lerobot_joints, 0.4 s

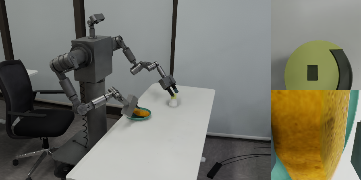R joints 114 -96 39 86 34 -59 66, 341 -4 58, 19 73 -66, 17 64 75, 49. L joints -114 -67 140 -101 -10 67 -37, 557 320 119, 61 -18 -77, -29 -96 0, 67. Camera 951 -1673 877, -33 88 -34, 94 35 0
{"right_j1.pos": 113.6, "right_j2.pos": -95.7, "right_j3.pos": 38.6, "right_j4.pos": 85.7, "right_j5.pos": 33.8, "right_j6.pos": -59.3, "right_j7.pos": 65.8, "right_grip.pos": 60, "left_j1.pos": -114.5, "left_j2.pos": -67.3, "left_j3.pos": 139.5, "left_j4.pos": -101.4, "left_j5.pos": -10.3, "left_j6.pos": 66.5, "left_j7.pos": -36.7, "left_grip.pos": 82}

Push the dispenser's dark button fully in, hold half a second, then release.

{"right_j1.pos": 120.2, "right_j2.pos": -96.2, "right_j3.pos": 35.1, "right_j4.pos": 95.1, "right_j5.pos": 30.3, "right_j6.pos": -82.2, "right_j7.pos": 79.2, "right_grip.pos": 47, "left_j1.pos": -114.5, "left_j2.pos": -67.3, "left_j3.pos": 139.5, "left_j4.pos": -101.4, "left_j5.pos": -10.3, "left_j6.pos": 66.5, "left_j7.pos": -36.7, "left_grip.pos": 81}
